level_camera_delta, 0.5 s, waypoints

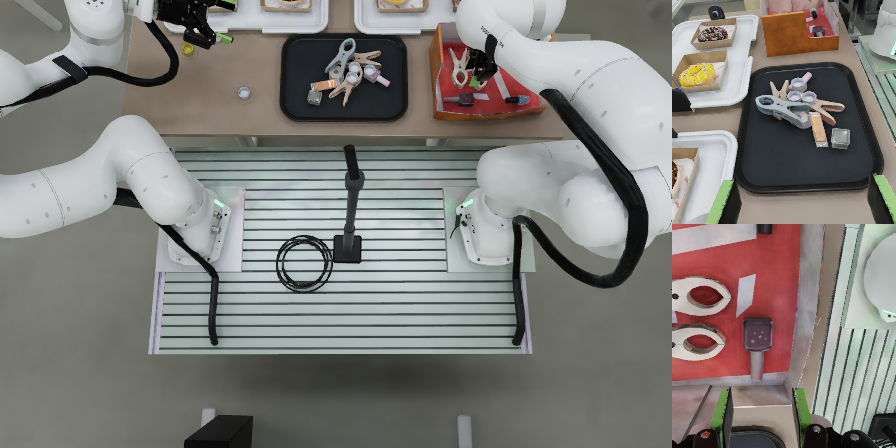R 323 971 590, -1 99 -13, 7 -13 -99, 46. L -239 893 668, 90 44 -2, -2 0 -100, 88. Camera 1108, -1 98 22, 100 1 0

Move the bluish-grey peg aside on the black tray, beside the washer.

R422476527504472502501
